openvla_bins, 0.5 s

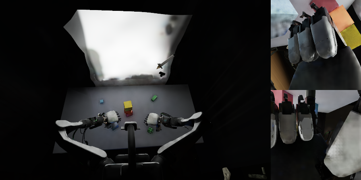R 139 307 1277, -28 85 46, 86 43 -28, 75, tips 36 125 71, 41 23 78, 26 76 4, 40 74 -8, 53 73 -26. L -183 286 1280, 30 83 47, 83 -47 29, 50, tips 35 -110 72, 35 -34 76, 20 -73 12, 33 -72 -2, 47 -71 -15. Camera 1283, 0 -53 -85

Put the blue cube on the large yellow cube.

128 128 128 128 128 128 190 128 128 128 128 128 128 128 128 128 128 128 128 128 128 128 133 89 83 126 137 138 8 128 128 128 128 128 128 128 128 128 128 128 128 128 128 128
